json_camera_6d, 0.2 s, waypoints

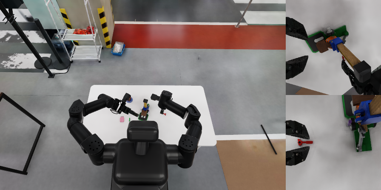R 186 158 1508, -1 54 84, 42 -76 49, 22. L -53 174 1418, 66 39 65, 59 27 -76, 44. Camera 1384, 1 -54 -84
{"right": {"position": [0.186, 0.158, 1.508], "rotation": [-0.908, -0.356, 0.221, 0.419, -0.761, 0.494], "gripper": 0.022}, "left": {"position": [-0.053, 0.174, 1.418], "rotation": [0.466, -0.883, 0.054, 0.593, 0.267, -0.760], "gripper": 0.044}}

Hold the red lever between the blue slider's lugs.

{"right": {"position": [0.184, 0.167, 1.522], "rotation": [-0.915, -0.344, 0.213, 0.404, -0.767, 0.498], "gripper": 0.021}, "left": {"position": [-0.053, 0.175, 1.417], "rotation": [0.459, -0.886, 0.058, 0.602, 0.263, -0.754], "gripper": 0.045}}
